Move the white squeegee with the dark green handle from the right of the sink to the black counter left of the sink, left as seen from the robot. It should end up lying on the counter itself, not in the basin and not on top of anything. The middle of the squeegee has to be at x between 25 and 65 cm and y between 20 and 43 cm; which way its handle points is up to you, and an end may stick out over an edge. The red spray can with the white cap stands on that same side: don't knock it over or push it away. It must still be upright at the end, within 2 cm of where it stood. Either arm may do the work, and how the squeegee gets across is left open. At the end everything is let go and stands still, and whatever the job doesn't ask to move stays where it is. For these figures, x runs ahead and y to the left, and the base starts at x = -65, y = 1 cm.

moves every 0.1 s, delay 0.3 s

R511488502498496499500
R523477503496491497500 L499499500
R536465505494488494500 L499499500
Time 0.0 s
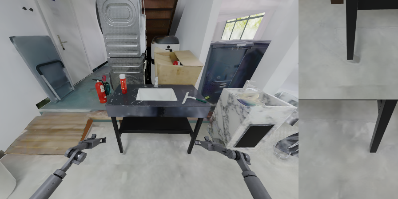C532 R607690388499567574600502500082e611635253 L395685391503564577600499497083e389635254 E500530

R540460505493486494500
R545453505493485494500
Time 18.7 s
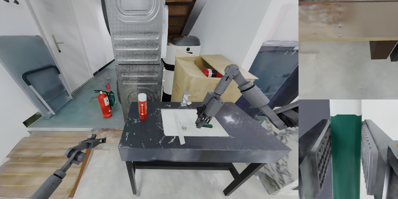C532 R568613357482598501506500600020e635574328 L395685391503564577600499497082e389635254 E500530

R432502499500491500490
R433503503500491500490
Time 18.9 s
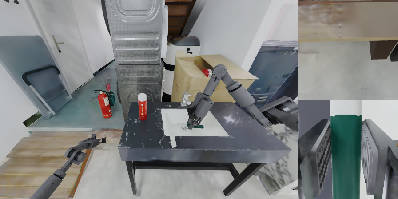C532 R555614356481598500500500600020e623575332 L395685391503564577600499497082e389635254 E500530

R434504507500492500490
R437507510500492500490
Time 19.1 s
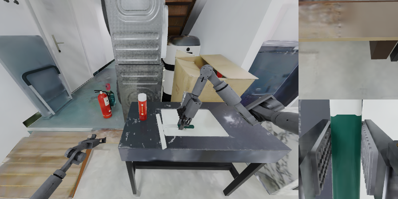C532 R541614356481598499495500600020e611574335 L395685391503564577600499497082e389635254 E500530

R440509511500492500490
R450516509500493500490
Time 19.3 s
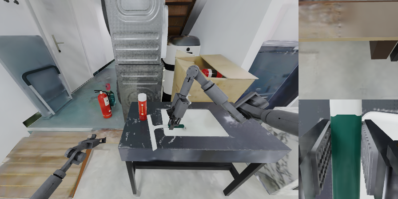C532 R527615357482598498489500599020e599573337 L395685391503564577600499497082e389635254 E500530

R458522507500494500490
R471527505500497500490
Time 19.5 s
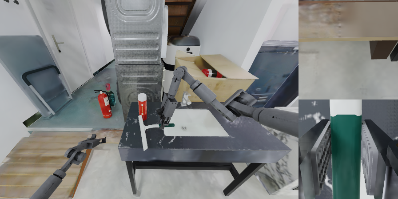C532 R514617360482598497483500599020e588570337 L395685391503564577600499497082e389635254 E500530

R479530503
R488527501
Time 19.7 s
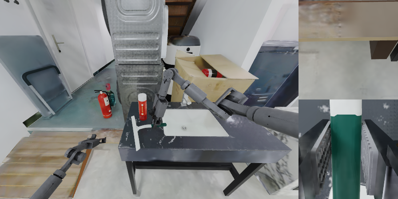C532 R504621362482598497478499598020e579569336 L395685391503564577600499497082e389635254 E500530

R495524500
R498518500
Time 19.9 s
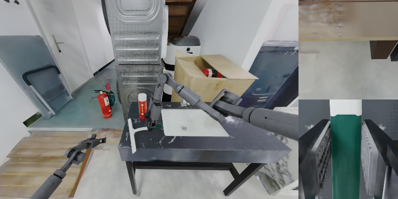C532 R499626363482598496476499597020e575570335 L395685391503564577600499497082e389635254 E500530

R499513499
R500506499
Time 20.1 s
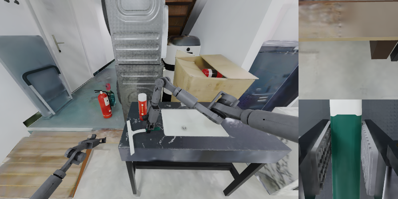C532 R496631363482598497477499597020e573572334 L395685391503564577600499497082e389635254 E500530

hold
hold
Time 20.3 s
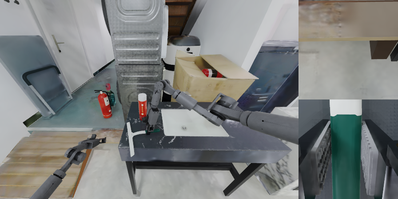C532 R496635363482598496477499597020e572574333 L395685391503564577600499497082e389635254 E500530

hold
R500500500500500500521
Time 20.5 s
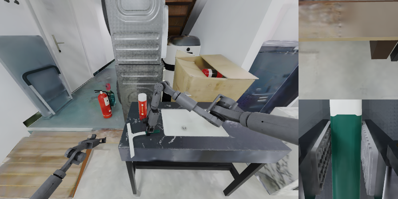C532 R496637363482598496477500597020e572575333 L395685391503564577600499497082e389635254 E500530

R500500500500500500521
R500500500500500500520
R500500500500500500507
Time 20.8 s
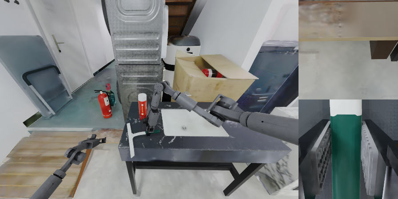C532 R496637363482598496477500597020e572575333 L395685391503564577600499497082e389635254 E500530

hold
hold
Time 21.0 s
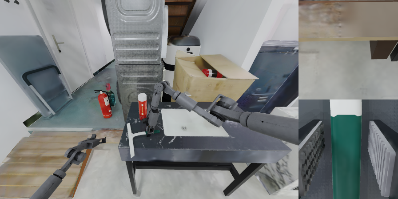C532 R496637363482598496477500597035e572575333 L395685391503564577600499497082e389635254 E500530

hold
R501487500500500500540
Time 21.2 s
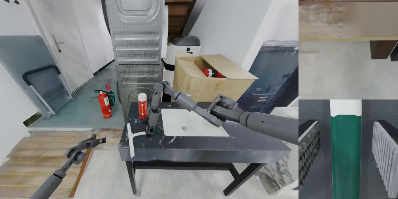C532 R496637363482598496477500597039e572575333 L395685391503564577600499497082e389635254 E500530

R501473500500500500540
R500460501500500500532
R502454502500500500513
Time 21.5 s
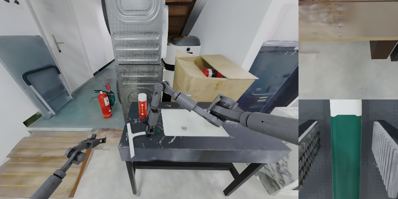C532 R496637363482598496477500597039e572575333 L395685391503564577600499497082e389635254 E500530

R503451503
R504451503
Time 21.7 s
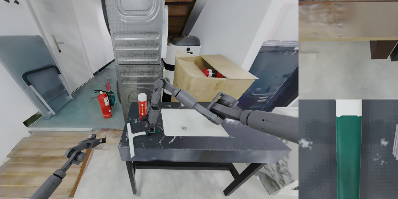C532 R496630363482598496476500597072e572571334 L395685391503564577600499497082e389635254 E500530

R503458502
R503466502
